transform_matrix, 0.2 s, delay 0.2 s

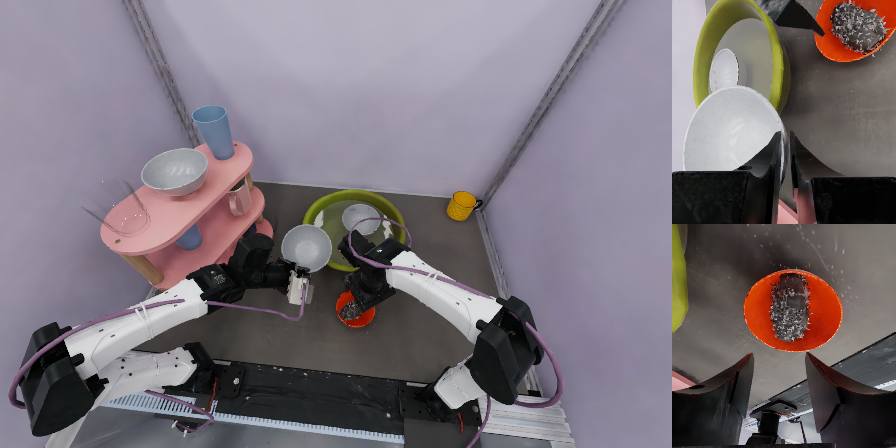R 216 -76 119, 17 -1 -99, -81 -58 -14, 51. L 249 63 176, 35 -78 -52, -77 8 -63, 6. Camera -87 -35 827, 62 4 -79, 9 -100 2
right matrix: 0.567 -0.806 0.171 0.216 -0.817 -0.576 -0.006 -0.076 0.103 -0.136 -0.985 0.119; gripper: 0.051
left matrix: -0.535 -0.771 0.346 0.249 -0.620 0.080 -0.780 0.063 0.574 -0.632 -0.521 0.176; gripper: 0.006

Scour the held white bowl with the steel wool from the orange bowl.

right matrix: 0.563 -0.810 0.166 0.216 -0.821 -0.572 -0.004 -0.075 0.098 -0.134 -0.986 0.100; gripper: 0.052
left matrix: -0.537 -0.767 0.351 0.250 -0.619 0.076 -0.782 0.063 0.573 -0.637 -0.515 0.178; gripper: 0.000
